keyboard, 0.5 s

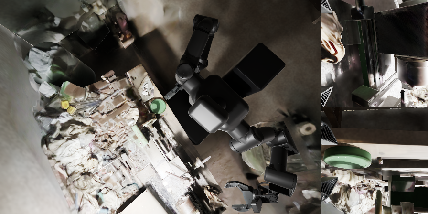R 41 1248 231, -71 32 -62, -27 -95 -18, 56. L 362 1062 -371, -77 58 -26, -33 -2 94, 108. Camera 1292, 0 99 13, 100 0 0

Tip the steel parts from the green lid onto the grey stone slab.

R> d5 r14 w11 i1 e2 l2 z22
